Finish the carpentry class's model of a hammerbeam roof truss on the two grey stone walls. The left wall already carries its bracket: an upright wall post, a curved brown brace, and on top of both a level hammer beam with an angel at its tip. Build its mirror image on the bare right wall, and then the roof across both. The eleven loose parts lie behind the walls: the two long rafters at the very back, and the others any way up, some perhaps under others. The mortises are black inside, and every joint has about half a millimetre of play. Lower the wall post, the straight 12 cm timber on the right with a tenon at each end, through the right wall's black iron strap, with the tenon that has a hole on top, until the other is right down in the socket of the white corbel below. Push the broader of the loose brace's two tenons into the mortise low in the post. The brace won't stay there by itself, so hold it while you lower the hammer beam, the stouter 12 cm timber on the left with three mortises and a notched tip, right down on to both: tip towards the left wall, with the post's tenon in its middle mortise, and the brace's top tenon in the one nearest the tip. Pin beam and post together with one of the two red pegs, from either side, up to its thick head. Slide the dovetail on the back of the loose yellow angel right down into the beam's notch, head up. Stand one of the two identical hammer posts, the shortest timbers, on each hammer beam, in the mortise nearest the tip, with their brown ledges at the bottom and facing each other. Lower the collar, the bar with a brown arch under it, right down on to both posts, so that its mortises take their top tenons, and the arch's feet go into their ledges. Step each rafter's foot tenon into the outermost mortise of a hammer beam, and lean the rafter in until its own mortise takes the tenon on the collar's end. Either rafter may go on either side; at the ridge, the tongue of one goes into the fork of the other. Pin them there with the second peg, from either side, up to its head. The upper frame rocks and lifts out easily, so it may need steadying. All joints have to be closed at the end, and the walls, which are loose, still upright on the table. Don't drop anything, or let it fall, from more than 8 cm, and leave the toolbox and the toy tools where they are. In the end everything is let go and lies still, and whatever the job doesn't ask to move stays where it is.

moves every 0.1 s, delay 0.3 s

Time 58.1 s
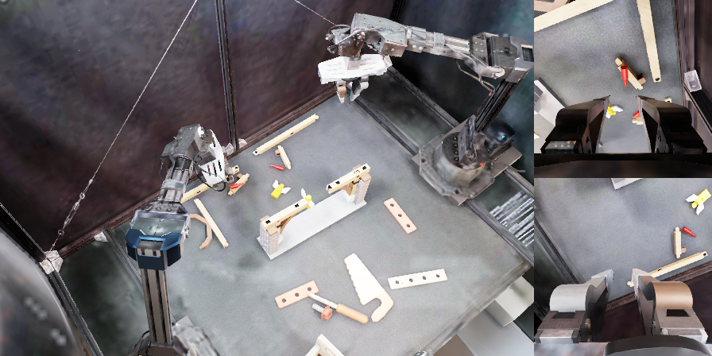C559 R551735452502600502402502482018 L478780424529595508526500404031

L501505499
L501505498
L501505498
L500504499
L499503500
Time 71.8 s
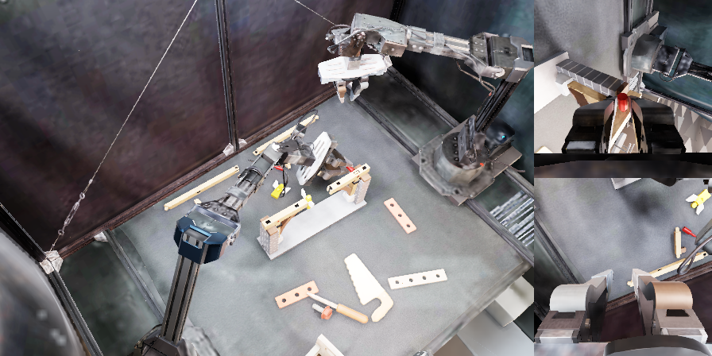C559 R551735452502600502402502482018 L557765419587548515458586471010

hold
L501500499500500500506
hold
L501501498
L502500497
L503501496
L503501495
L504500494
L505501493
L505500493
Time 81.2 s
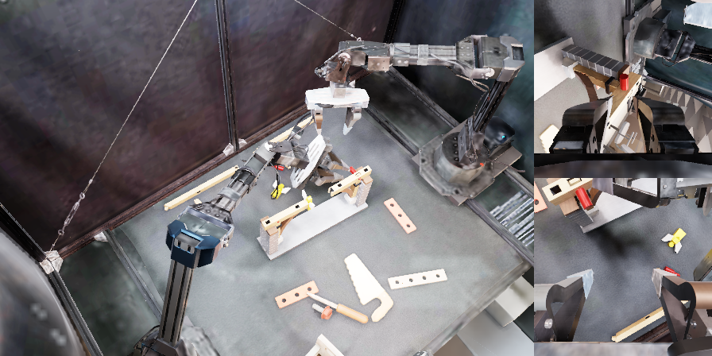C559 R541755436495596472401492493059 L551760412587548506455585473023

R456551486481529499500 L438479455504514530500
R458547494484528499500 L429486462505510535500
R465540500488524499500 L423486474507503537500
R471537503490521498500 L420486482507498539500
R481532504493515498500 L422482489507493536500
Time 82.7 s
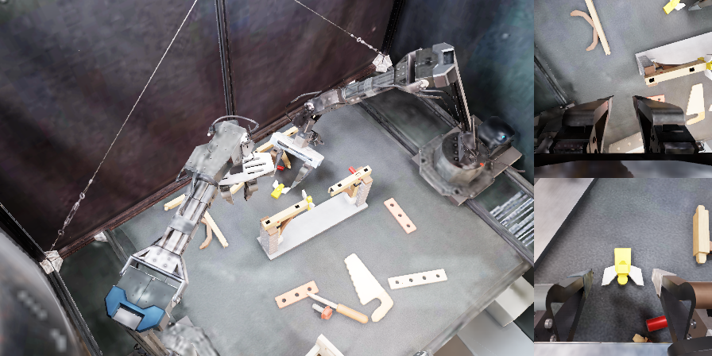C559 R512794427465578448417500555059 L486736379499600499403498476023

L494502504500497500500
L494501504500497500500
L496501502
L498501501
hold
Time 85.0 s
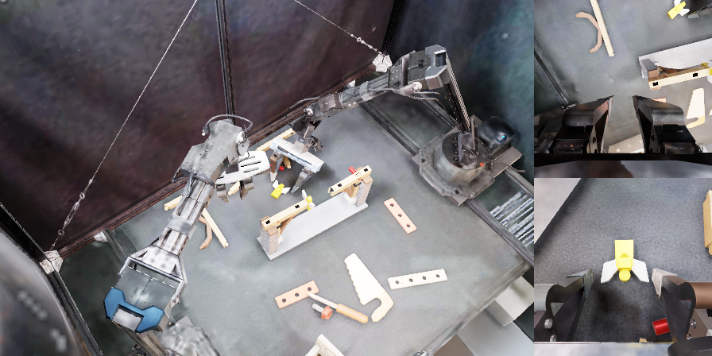C559 R512800426466577447417502556059 L484736380498600499404498473023

R500500500500498501460
R499500501500499501460
R500501501500500500460
R500500501500500500460
hold
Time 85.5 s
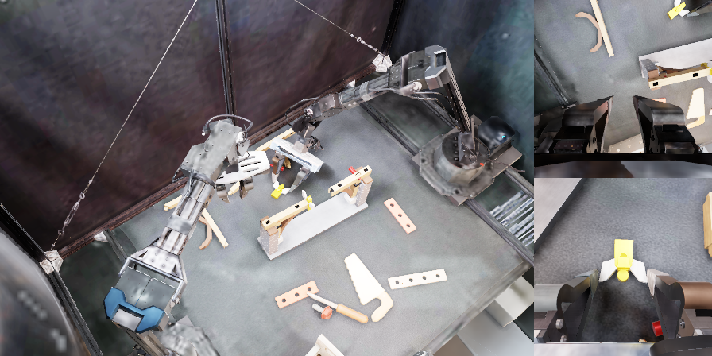C559 R512800426465577447417501556048 L484736380498600499404498473023

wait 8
R499489500501499501490
R500479500
R504470496505492505490
R504463492509486511490
R508465487514478517490
R513470483518472520490
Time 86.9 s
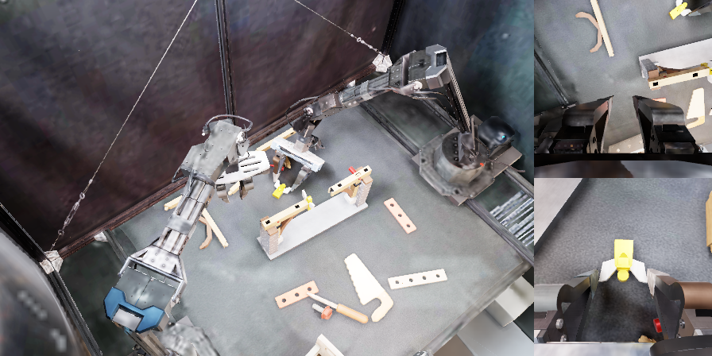C559 R513799427467578447416502554048 L484736380498600499404498473023

R514473482521469522490
R513474484522468524490
R511474487522468524490
R510474487522468524490
R509472488522469524490
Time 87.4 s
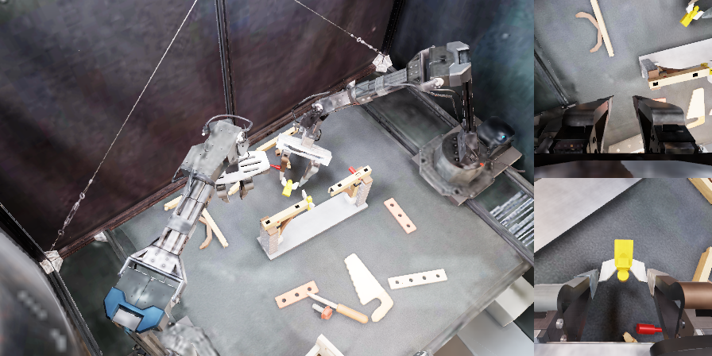C559 R517789424466582454406470517048 L484736380498600499404498473023

R509472488523469524490
R508471488523469524490
R507470488523469524490
R507469488524469524490
R506467487524469524490
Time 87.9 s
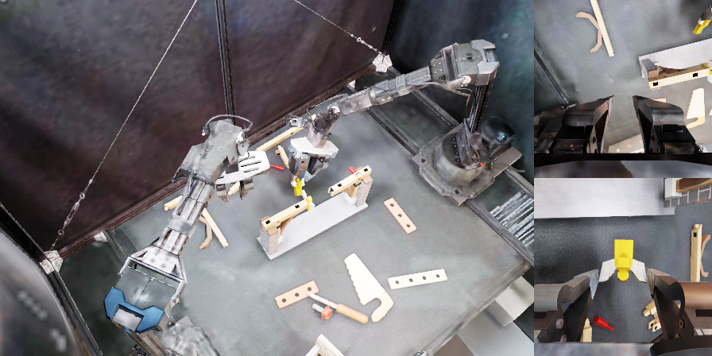C559 R522781420458583463428445458048 L484736380498600499404498473023

R506465485524470524490
R507463484524470525490
R509461481523470525490
R510460479523470525490
R513460476521471524490
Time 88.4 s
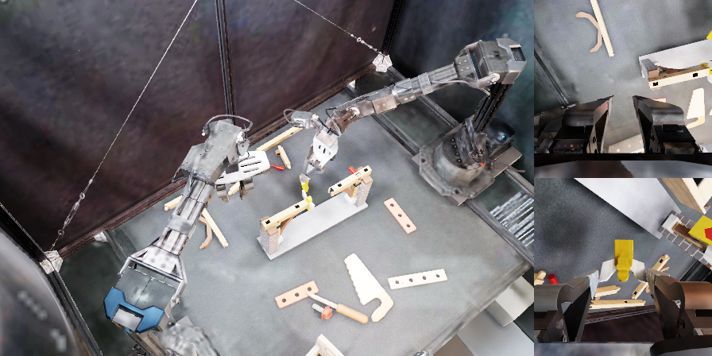C559 R525770417446579470478452415048 L484736380498600499404498473023

R516460473520472523490
R520465470516475520490
R523469469513477517490
R522485474507483511490
R519497479503489507490
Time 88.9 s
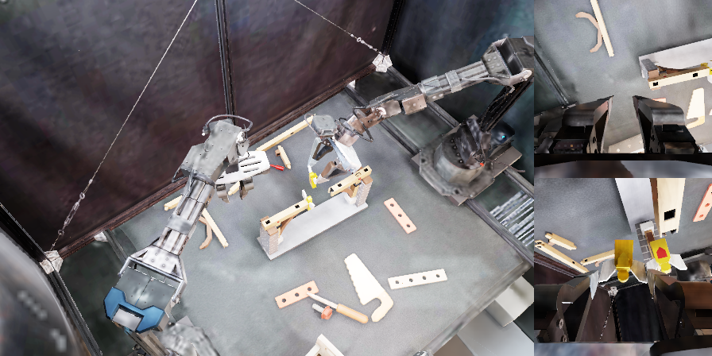C559 R530755409435568468532486406048 L484736380498600499404498473023

R514509489500495503490
R509512493499498502490
R505508496
R502502496
R501499496
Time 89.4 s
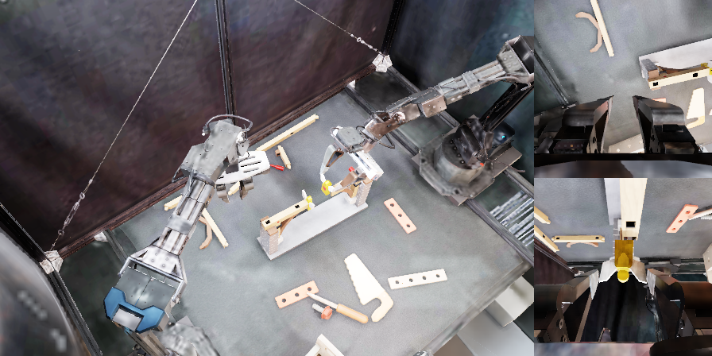C559 R538753401434564461552501414048 L484736380498600499404498473023

R501499496
R502499496
R501499496
R501498496
R501498497
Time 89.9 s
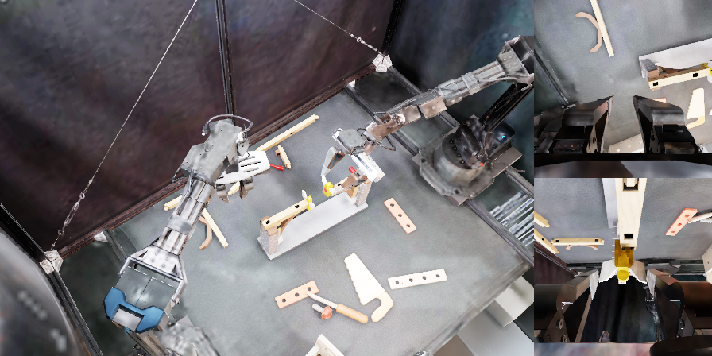C559 R539755402433563461551501414048 L484736380498600499404498473023

R500498498
hold
hold
hold
hold
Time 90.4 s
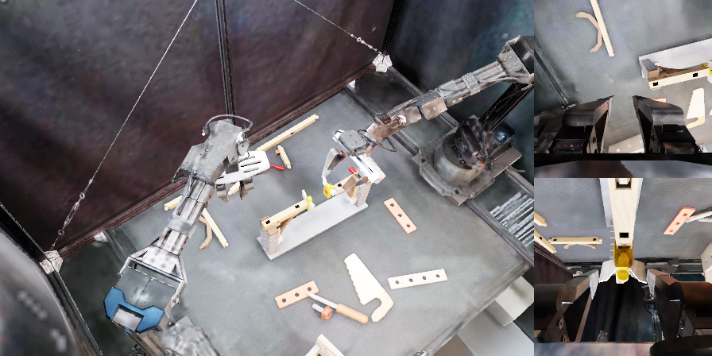C559 R539755400433563460552501415048 L484736380498600499404498473023

R500500501
R502500501
R502501502
R502503502
R502503503
R502503503
R501503503
R500503503
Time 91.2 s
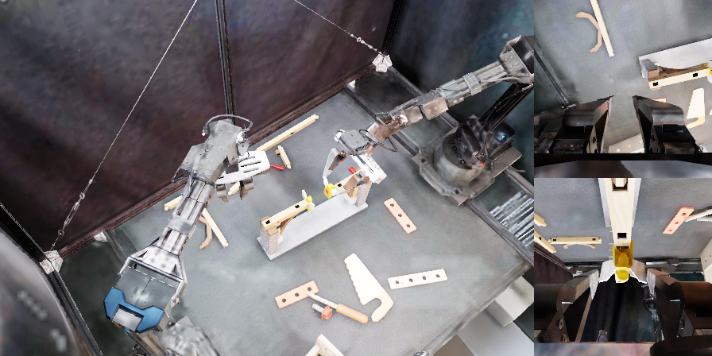C559 R540755400433563460552500414048 L484736380498600499404498473023

R500503503
R500503502
R500501502
R500503503
R500502502
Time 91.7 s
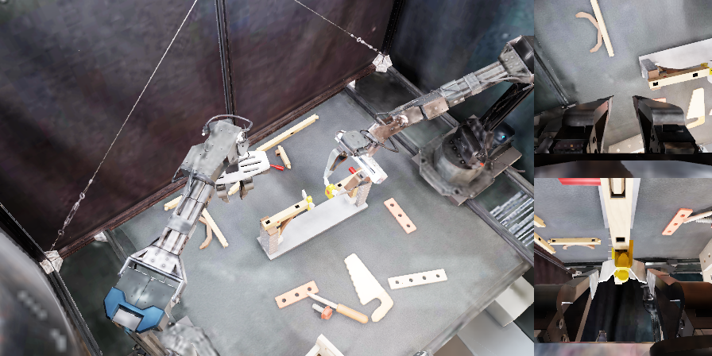C559 R540755400433562459552500415048 L484736380498600499404498473023

R499501502
R500502502
R499501502
R500501501
hold
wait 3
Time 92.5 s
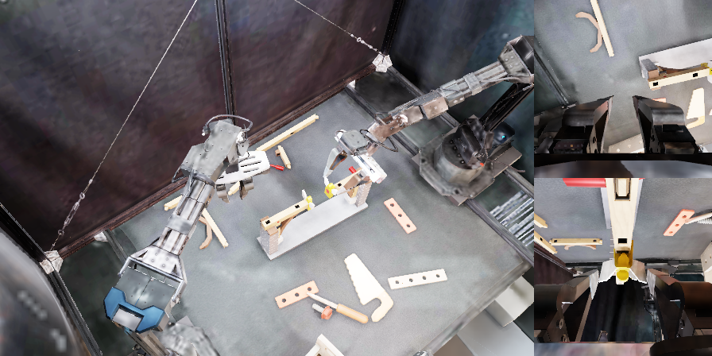C559 R540756401433563460552500414048 L484736380498600499404498473023

hold
R500502500
R500504500
R500506500
R500507500
R500509500
R499508500
R500509500
R500508500
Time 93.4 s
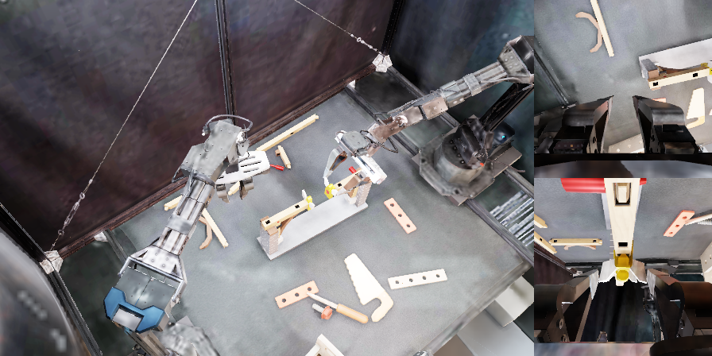C559 R540757401433562460552501415048 L484736380498600499404498473023

R500508500
R499507500
R500509500
R500508500
R500508500
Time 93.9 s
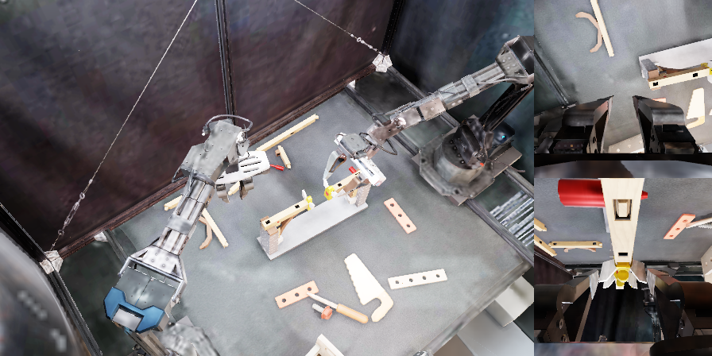C559 R540759401433562460552501415048 L484736380498600499404498473023

R500508500
R500500500500500500490
R500500500
hold
hold
